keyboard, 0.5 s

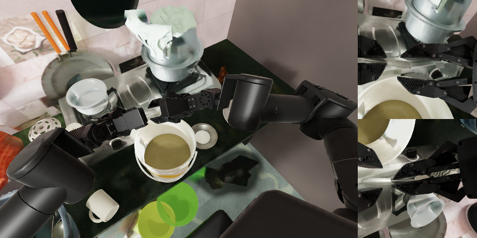R -92 530 370, -74 63 23, -21 -55 81, 35. L -144 529 355, 29 65 71, 35 61 -71, 10. Camera 819, 0 84 54, 100 0 0

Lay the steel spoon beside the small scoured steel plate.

R> a9 f8 w3 x4 L> x10
